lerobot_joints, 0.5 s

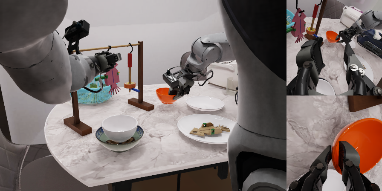R joints -47 -40 31 -99 -67 -29 48, 452 -186 65, 41 25 -88, 91 -17 37, 12. L joints 51 -17 -24 -104 17 -36 22, 399 163 284, 46 -89 1, -82 -42 39, 34. Camera -193 560 407, 71 -63 -32, -66 -75 0
{"right_j1.pos": -46.6, "right_j2.pos": -39.9, "right_j3.pos": 31.1, "right_j4.pos": -99.5, "right_j5.pos": -66.8, "right_j6.pos": -28.7, "right_j7.pos": 47.8, "right_grip.pos": 10, "left_j1.pos": 50.9, "left_j2.pos": -16.8, "left_j3.pos": -24.0, "left_j4.pos": -104.0, "left_j5.pos": 17.1, "left_j6.pos": -36.3, "left_j7.pos": 22.2, "left_grip.pos": 28}

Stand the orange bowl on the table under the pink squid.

{"right_j1.pos": -49.3, "right_j2.pos": -45.8, "right_j3.pos": 28.1, "right_j4.pos": -107.2, "right_j5.pos": -68.1, "right_j6.pos": -21.1, "right_j7.pos": 58.0, "right_grip.pos": 0, "left_j1.pos": 50.9, "left_j2.pos": -16.8, "left_j3.pos": -24.0, "left_j4.pos": -104.0, "left_j5.pos": 17.1, "left_j6.pos": -36.3, "left_j7.pos": 22.2, "left_grip.pos": 28}
